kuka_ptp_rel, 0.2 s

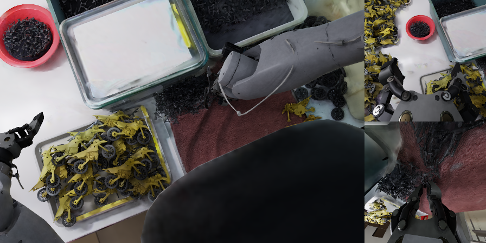R joints 18 -61 -53 -104 116 30 -22, 357 -155 29, 11 8 -99, -66 -74 -14, 9. L joints 83 -85 -118 -118 60 -35 -69, 457 348 211, 80 -22 -56, -27 -96 -1, 121. Camera 194 29 944, 14 -6 -99, -37 -93 0

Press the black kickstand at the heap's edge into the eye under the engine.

R: PTP_REL {A1 0.05, A2 0.00, A3 0.00, A4 0.06, A5 0.00, A6 0.22, A7 0.21}
R: GRIP(4.1)
